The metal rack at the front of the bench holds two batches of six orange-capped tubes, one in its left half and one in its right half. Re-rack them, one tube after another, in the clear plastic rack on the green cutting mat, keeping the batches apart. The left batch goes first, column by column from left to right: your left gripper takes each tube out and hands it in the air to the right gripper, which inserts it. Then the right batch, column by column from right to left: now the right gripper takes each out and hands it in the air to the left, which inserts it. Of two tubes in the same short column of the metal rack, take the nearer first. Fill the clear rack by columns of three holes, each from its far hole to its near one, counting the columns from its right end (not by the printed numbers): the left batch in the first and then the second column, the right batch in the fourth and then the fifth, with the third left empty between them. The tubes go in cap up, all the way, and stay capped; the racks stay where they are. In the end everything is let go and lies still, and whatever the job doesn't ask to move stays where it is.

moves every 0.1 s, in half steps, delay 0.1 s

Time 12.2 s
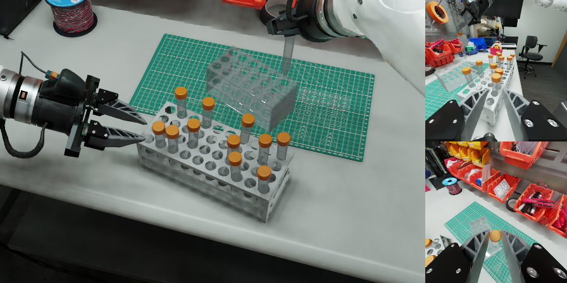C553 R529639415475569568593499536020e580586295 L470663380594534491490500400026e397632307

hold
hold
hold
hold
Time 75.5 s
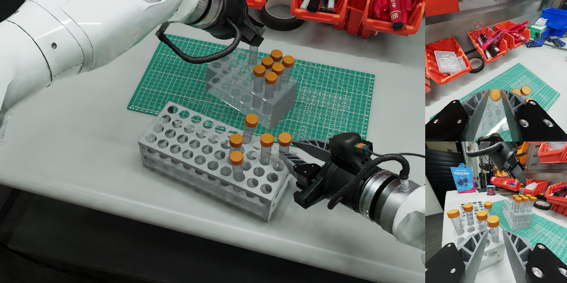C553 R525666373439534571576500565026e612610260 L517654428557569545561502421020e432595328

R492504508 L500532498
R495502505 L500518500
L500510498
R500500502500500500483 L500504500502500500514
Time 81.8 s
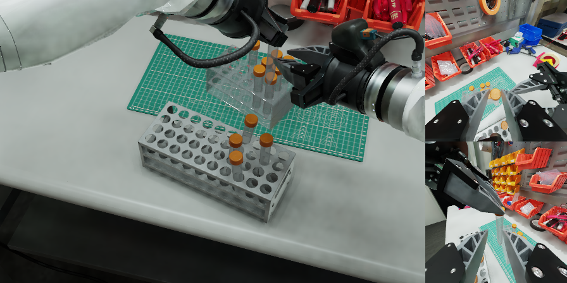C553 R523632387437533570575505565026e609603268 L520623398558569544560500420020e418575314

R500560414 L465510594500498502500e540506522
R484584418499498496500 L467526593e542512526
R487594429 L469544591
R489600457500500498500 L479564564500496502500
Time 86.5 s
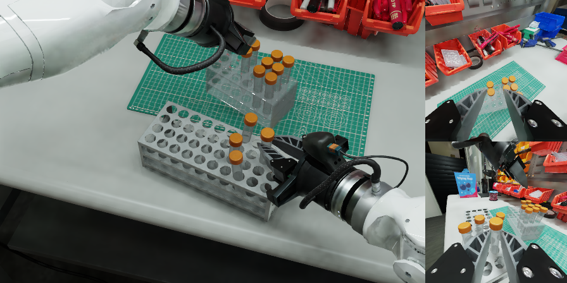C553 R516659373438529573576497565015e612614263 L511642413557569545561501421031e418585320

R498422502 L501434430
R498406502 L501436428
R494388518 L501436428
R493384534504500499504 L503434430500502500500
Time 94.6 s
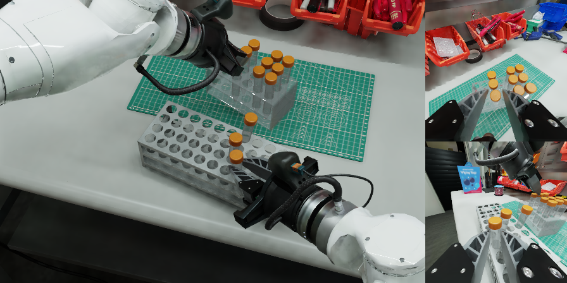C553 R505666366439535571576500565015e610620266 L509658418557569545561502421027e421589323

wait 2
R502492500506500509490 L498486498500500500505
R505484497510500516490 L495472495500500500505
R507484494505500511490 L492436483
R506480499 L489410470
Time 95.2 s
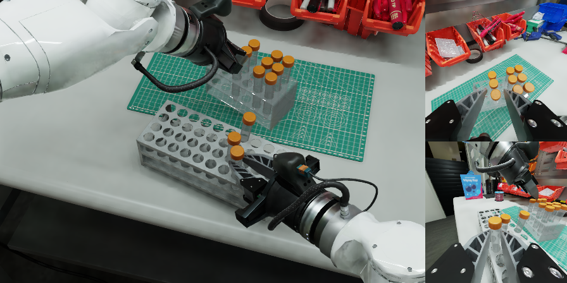C553 R505663366437527573576502565015e610621265 L508655417556569545561502421031e419587322

R500462500 L491396449
R500452502 L493400432500500498500
R500432500 L497406419e447480454
R500418500 L496406417e449484454
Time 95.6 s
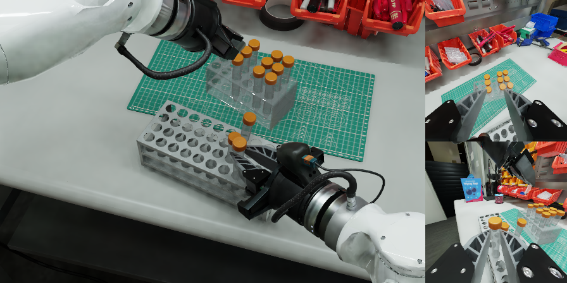C553 R505656365437527573576503565015e611618263 L506638406556570544561501421031e412581314

R500396510 L499412418
R502386518 L497416423
R504406554 L496440446
R505432589e477496556 L499458466
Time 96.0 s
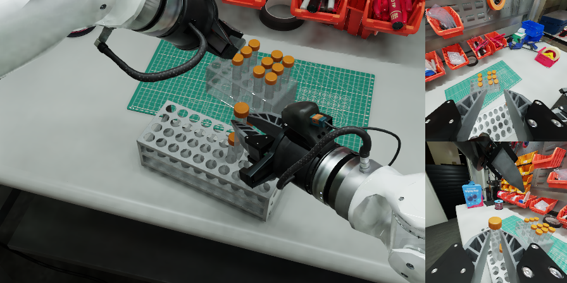C553 R505635370436527572576503565015e610613266 L505621389557569544561501421031e404577306

R508470605e469508566 L499482486e500476482
R506488603 L501490496e507474484
R506504574
R504504548
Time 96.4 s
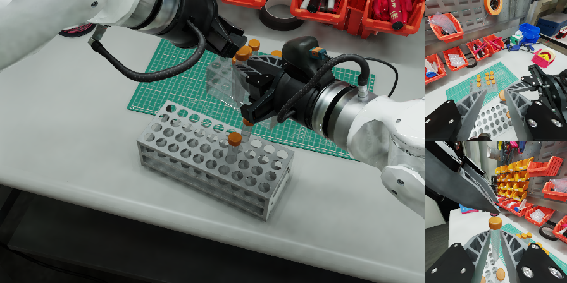C553 R506631388437526573576502565015e606613275 L505619388557569545561501421031e403574303

R503504522
R502504508 Le505490495
R500504502 Le505490495
R500504500
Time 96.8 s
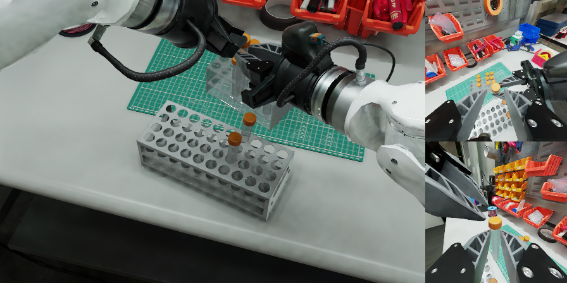C553 R506631391437526573576502565015e604613278 L505619387557569544561501421031e404573302

R502504500
hold
hold
hold
hold
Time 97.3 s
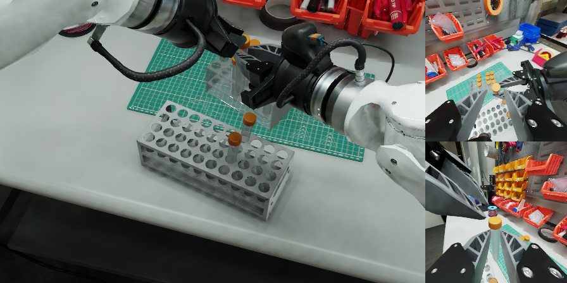C553 R506631391437526573576502565015e604613278 L505619388557569545561501421031e404573302

hold
L507506505
L514512507
L515520511
L513522514
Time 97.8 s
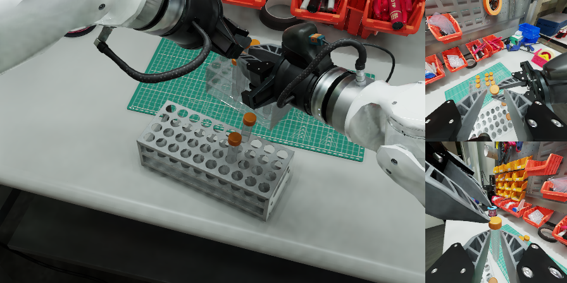C553 R506631391437526573576502565015e604613278 L507620388557569544561501420031e405572303

L509518512e517488504
L505514511e516486501
L500506508
L499502506
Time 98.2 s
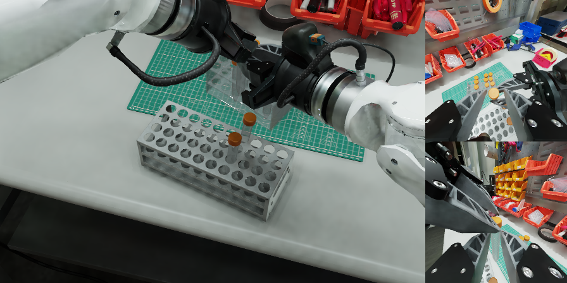C553 R507631391437526573576502565015e604613278 L509624390557569544561501420031e408571304

L499500504498500498482
L498500502498500498482
L498502502500498500490
L500502500500500500494
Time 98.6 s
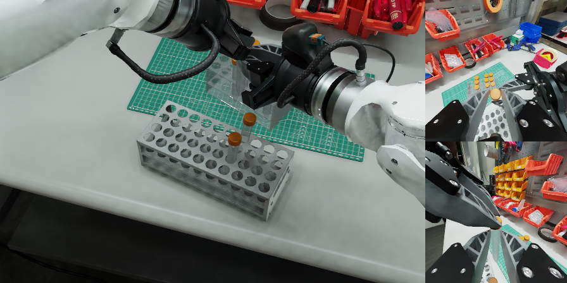C553 R507631391437527573576502565015e604613278 L509623390557569544561500421020e408571304

L500500500500500500494
L500500500500500500494
L500500500500500500504
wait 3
R498500500500500500514
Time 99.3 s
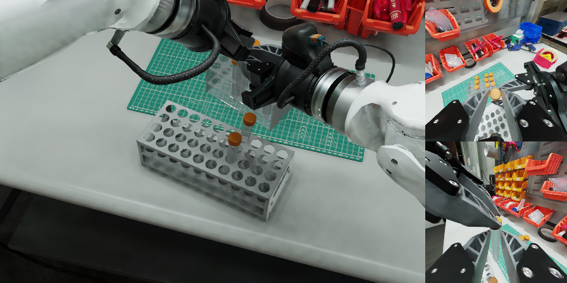C553 R507631391437527573576502565015e604613278 L509623390557569544561500421020e408571304

R498500500500500500512
R500500500500500500509
hold
hold
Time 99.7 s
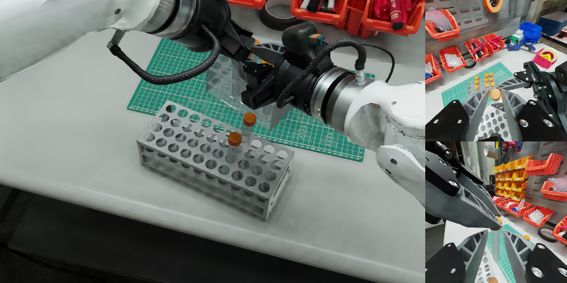C553 R506631391437527573576502565026e604613277 L509623390557569544561500421020e408571304

hold
R505500493
R512500487
R522504469 L499500515
R530510450498500498500 L500500529
R520530434497500497500 L501500563
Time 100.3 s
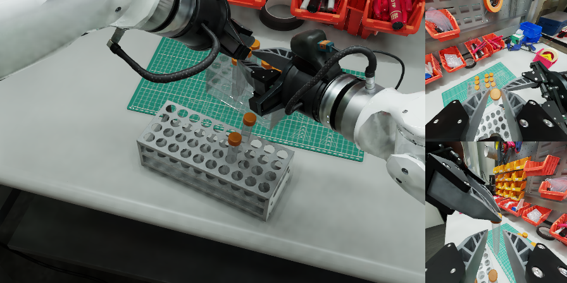C553 R511632386437527573576502565026e607613272 L509624393557569544561500420020e411571307

R509548426497500495500 L505500589
R494568428495498495500 L504502612
R487574433495498495500 L504502620
R487584448495500495500 L502512622502498502500
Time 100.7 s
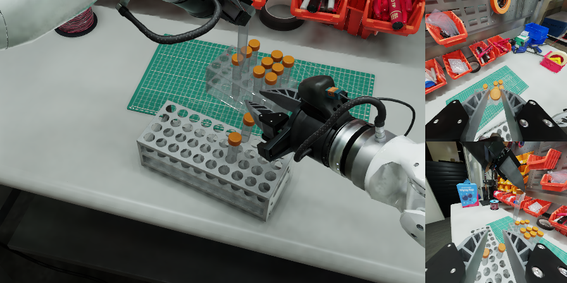C553 R511642373438530573576500565026e611615264 L510624412558569543560500420020e422573315

R485592460493500495500 L502520620
R489588480493500497500 L503554589
R492578492495498497500e493534508 L503578561
R495556497e495528505 L503574524
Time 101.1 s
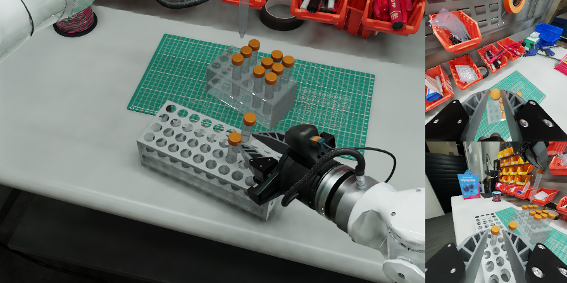C553 R509656368439533572576499565026e611619263 L511630429557569545560502420020e436579323

R495538497 L503550505
R496516499 L502520500
R500510498 L502506500
R500504498
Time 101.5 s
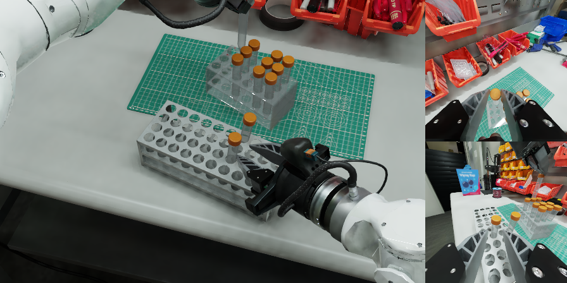C553 R509662368439534572576500565026e611622263 L512639431556570544560502420020e437584326

R498504498
R500504498
R500504498
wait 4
R497502503 L502506500
R493506506 L503514497502500498500
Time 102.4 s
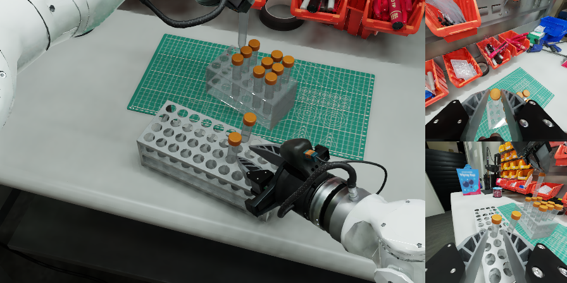C553 R509662368439534571576500565026e610622264 L512638431557569545561502420020e437584326

R490508510 L502528498
R488510513 L497540497
R487508515 L498550498
R485508516 L498558498
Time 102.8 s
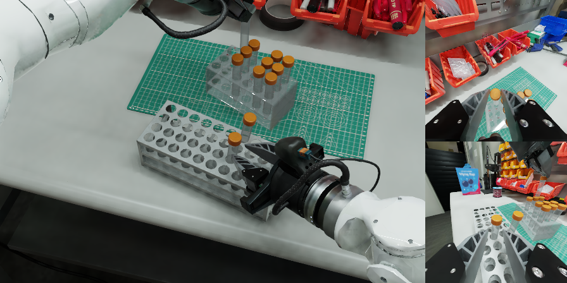C553 R506664370439534571576500565026e609623267 L513645431558568545560502420020e436586326

R487508515 L496558499
R487508515 L495556497
R488506513 L497540497
R490502510 L498530498
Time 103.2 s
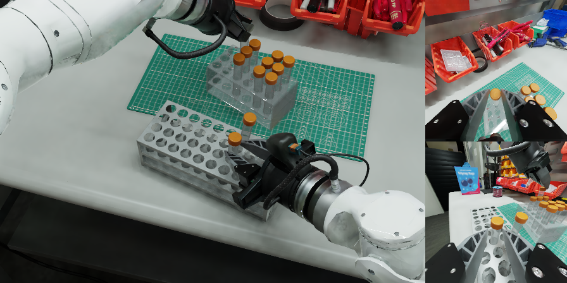C553 R504665373439534571576500565026e608624270 L513653431558568545560502420020e435589327

R495502505 L498516498
L496512499e492510502
R498500502500500500483 L498506498500498500514
R498500502500500500483 L498504500500498500507
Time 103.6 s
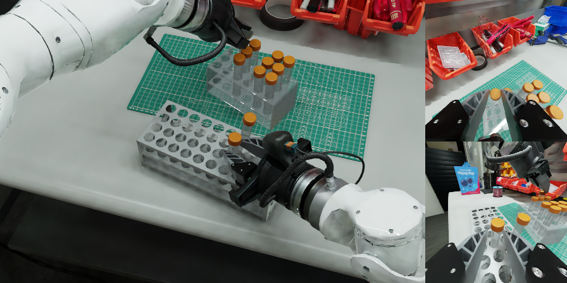C553 R503666374439534571576500565019e607625271 L512656431557568546561502421024e434591328

R498498500500500500490
R500498500500500500493
R500500500500500500494
R500500500500500500494
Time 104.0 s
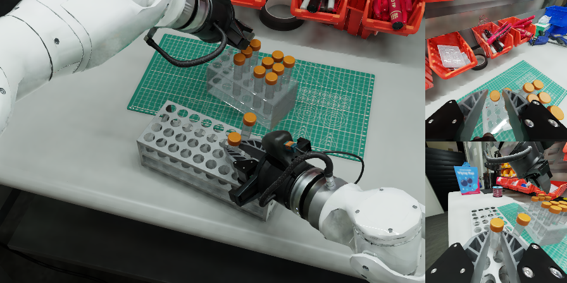C553 R503666374439534571576500565016e607625271 L512656431557568546561502421027e434591328

hold
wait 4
R498492498505500493490 L498492498
R495484497509500486490 L497482497
R493474497506500490490 L494456489500500500505
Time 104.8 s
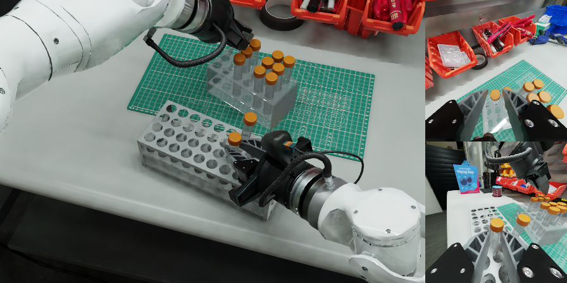C553 R504665374441535573576494565015e607624272 L512656430557569545561502421027e433590327

R493470497 L490436484500500500505
R498458502 L488420466
R498452502 L490418447
R500438502 L491424428
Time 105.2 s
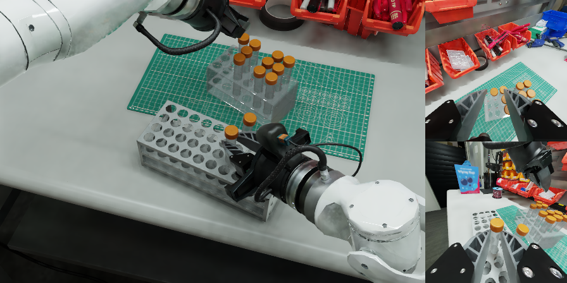C553 R503659374441536572576493565015e607622272 L509645426556569545562502421031e428585324

R500428502 L491432422e431474458
R501404506 L492436418500504498500e433482457
R502390510 L494434417
R505396542e490480521 L494434417
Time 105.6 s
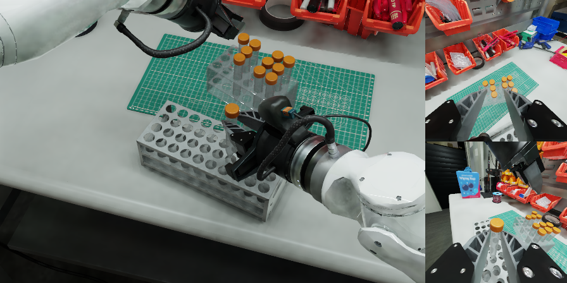C553 R503645374441537572576494565015e607617273 L506633411556570545561501421031e415579316

R507414570e478486538 L492436418
R509450588 L494444428500502498500
R510476592 L494448436
R509496568 L495464456
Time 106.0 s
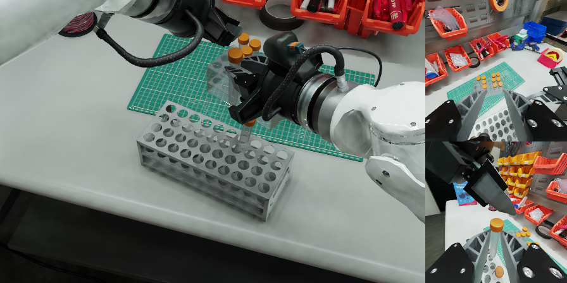C553 R504631389441536572575493565015e603614280 L503622395557570544561500421031e406576307

R507500543 L498474472
R502498520 L501488485e501482485
R500500508 L503492493e504482489
hold
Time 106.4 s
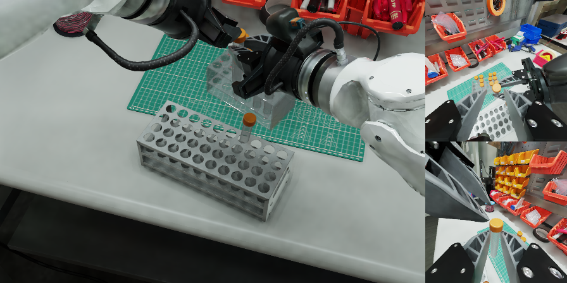C553 R505631395441536573576493565015e600613283 L503619391557569544561500421031e404574304

hold
L503498497
L503498497
hold
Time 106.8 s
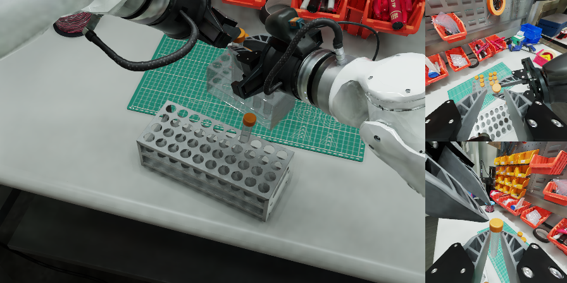C553 R505631395441536573576493565015e600613283 L503619391557569544561500421031e405573303

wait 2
L507508503
L512516508
L515524511
L513524514e520488508
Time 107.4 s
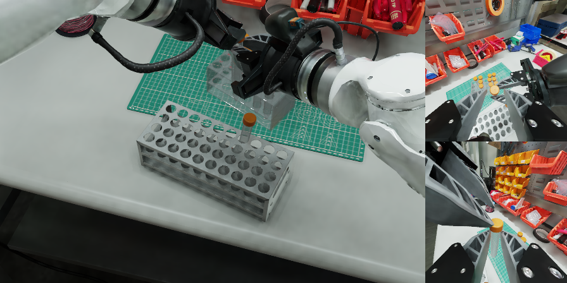C553 R505631395441536573576493565015e600613284 L505620392558569544560500420031e406573304

L509518512e519486504
L502512510
L502504508
L501504504
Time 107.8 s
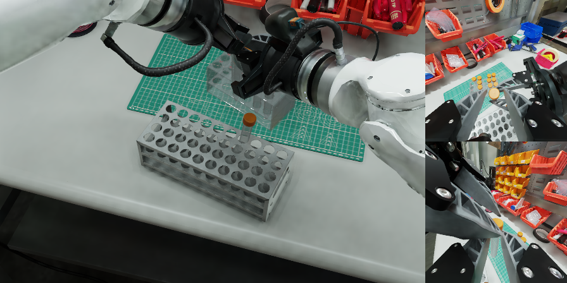C553 R505631395441536573576493565015e600613284 L507623393558569544560500420031e408571305

L499504504500498500482
L498502502500498500482
L500504500498500500490
L502504500498500500494
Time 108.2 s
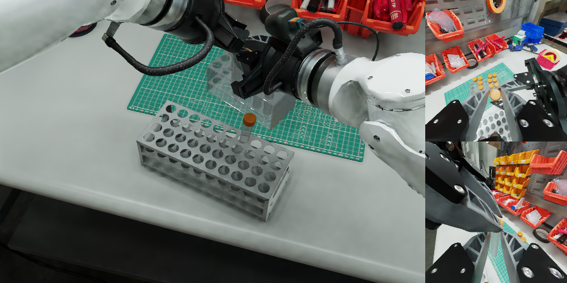C553 R505631395441536573576493565015e600613284 L507623394557569545561500421020e409571305

L500504500500500500494
L500502498500500500494
L500502498500500500504
hold
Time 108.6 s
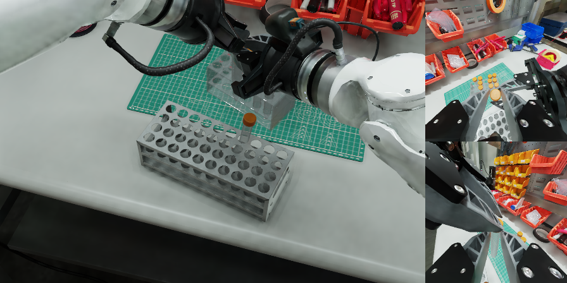C553 R505631395441536573576493565015e600613284 L507623394557569545561500421020e409571305

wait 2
R500498500500500500514
R500498500500500500512
R500498500500500502509
L499498504
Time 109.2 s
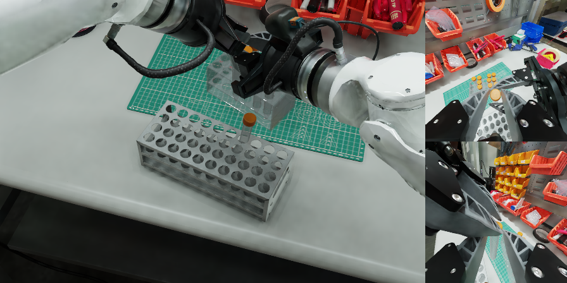C553 R505631395441535573576493565026e600613283 L507624393557569544561500421020e409571305

R502504500 L499498504
R502504500 L499498504
R507504494 L498498502
R512502487
R523504473 L499498513
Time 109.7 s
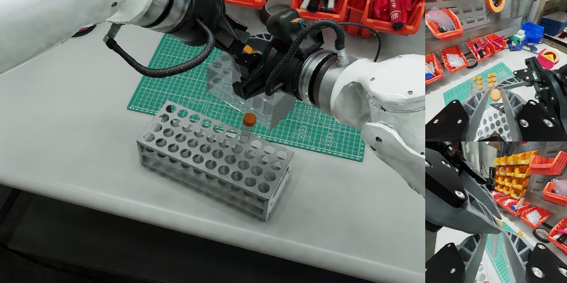C553 R505631394441535573576493565026e601613282 L507624394557569544561500421020e409571306

R532508460 L499500523
R534528452498500502500 L500502549
R533546446497500505500 L501502569e548496531
R525570447 L497502591500500502500e562502542
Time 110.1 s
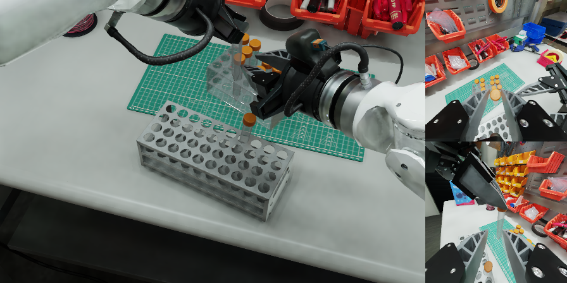C553 R512635385440534572576495565026e607615273 L508623402558569544561500420020e414572310

R519580455497500503500 L495506601
R508590470495500505500 L498522603498498502500
R504592481495500505500 L501536598
R500584490495500503500 L503560569500498502500
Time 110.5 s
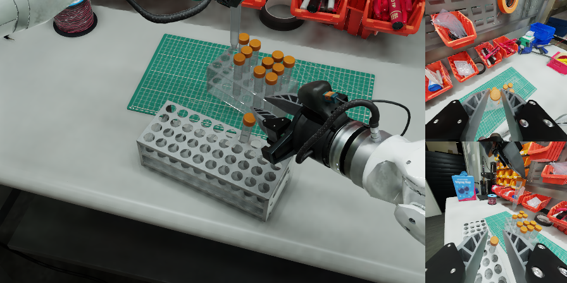C553 R514651379439534572576498565026e610620267 L508626421557570544560501420020e426575318

R500574498e494534499 L503574542
R498550502e494528501 L505562515
R496532501 L505540503
R498510502 L504516499
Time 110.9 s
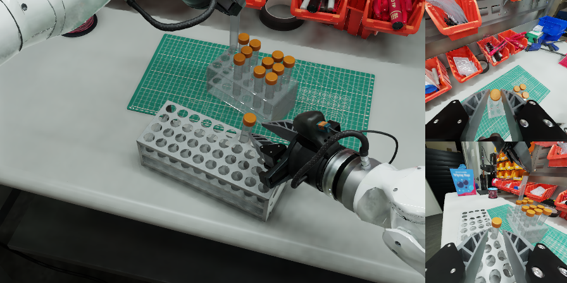C553 R514661378439535572576499565026e609625266 L508637427556570545561502421020e431580323

R500504500 L503508497
hold
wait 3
R497504503 L502506498
R495508505 L503512497495500497500
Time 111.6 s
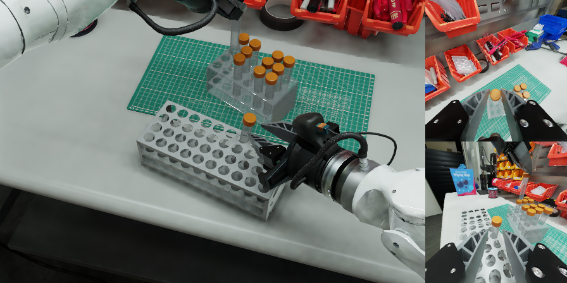C553 R514662379439534572576499565026e609625267 L508639427556570545561502421020e431581323

R492510510 L503528497
R490512512 L500536502
R491510514 L502548498
R489510515 L499556496
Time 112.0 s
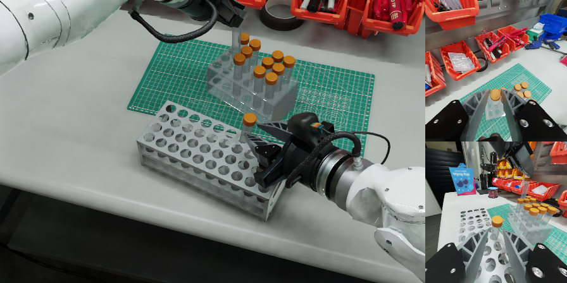C553 R512664380439534571576500565026e608626269 L509644427557570543561500421020e431583324

R489508515 L499558496500500500500
R487506515 L499554496
R490504512 L499540496
R492504510 L499528496
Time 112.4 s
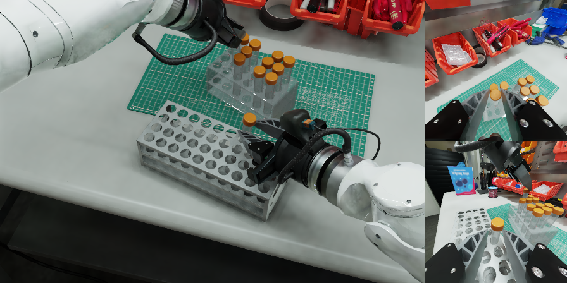C553 R510665383439534571576500565026e606627272 L509654427557570544561500421020e430587325

R497504507 L500516498
R499502504 L500510498e492512502
R500500502500500500482 L500504500500500500514e492510502
R498500502500500502482 L502502500500500500507
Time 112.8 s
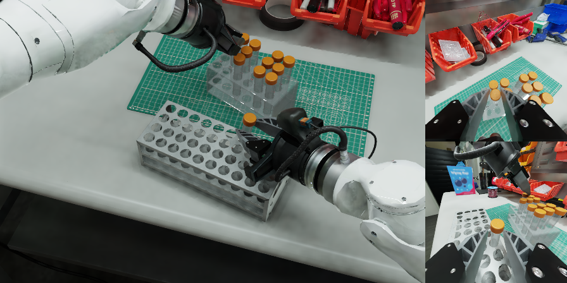C553 R509665384439535571576500565022e605628273 L509656427557570544561500421022e429588326

R500500502500500500491
R500500500500500500494
R500500500500500500494
R500500500500500500494
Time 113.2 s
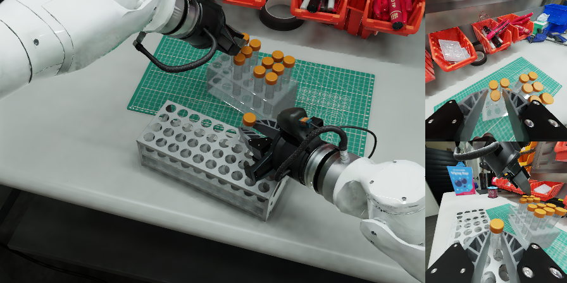C553 R509665384439534571576500565015e605627273 L509657427557570544561500421027e429589326

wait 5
R496494501498500490490 L497486497500500500505
R490486502498500480490 L495472495500500500505
R490476502499500486490 L492438481
R492466502 L488414466
R500462502 L497408437
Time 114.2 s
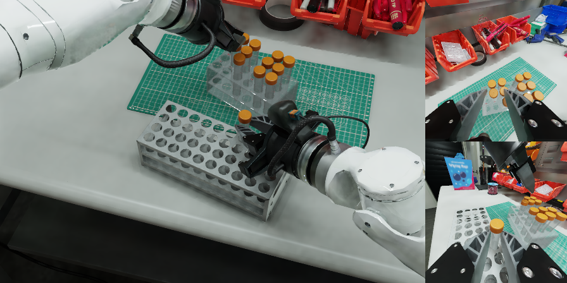C553 R508663384442541571576494565015e604625275 L507650423556571543561500421032e426585323

R500456502 L501418418
R501444504 L507428400e428478452
R501436504 L506428398e432486451
R501416504 L512428395
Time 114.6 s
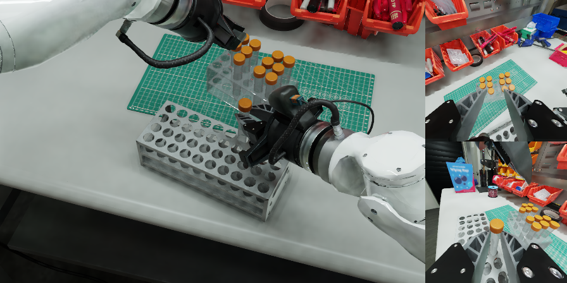C553 R508655384442541570576495565015e605622276 L507636407555571544562501421032e415578315

R501402504 L510430397
R503398505 L508436404
R505404503e499482504 L505438411
R510434500e502492500 L502454436
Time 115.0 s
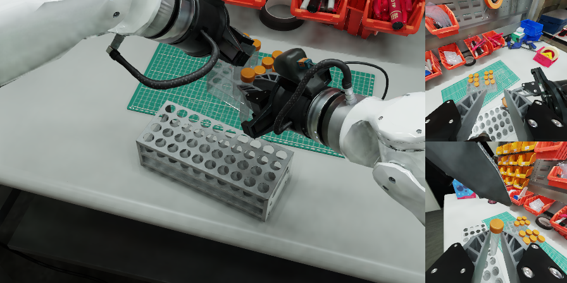C553 R509637384443542571576494565015e605617276 L508623385556570543561500421032e405575305

R510456500 L501468459
R508484498 L500486482
R504490501 L501492494e497490488
Le500490492
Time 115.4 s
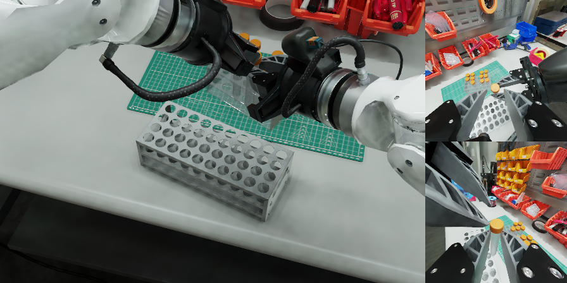C553 R510632384442541571576494565015e605616276 L509619380557570544561500421032e403573302

hold
hold
hold
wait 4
L505508505
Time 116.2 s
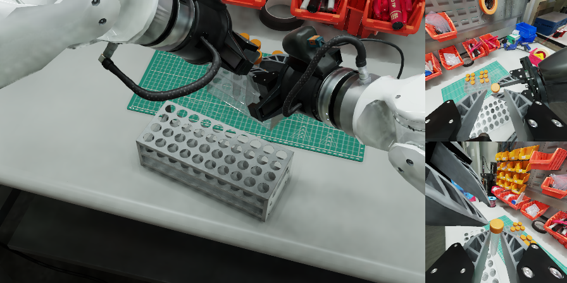C553 R510631384442540571576494565015e605616276 L509619380557570544561500421032e403572301

L512518510
L513524514
L514524515
L509518512
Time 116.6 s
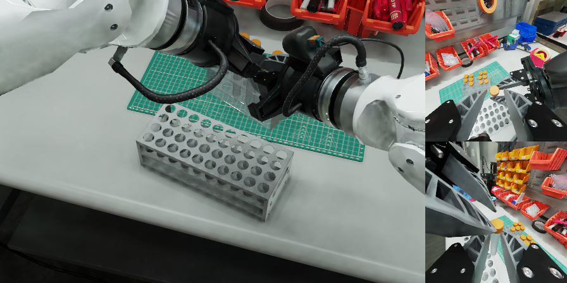C553 R510631384442540571576494565015e605616276 L511621381557570544561500420032e405572303

L506514509e510488500
L502508508e509486496
L499504506
L499500504502498498482
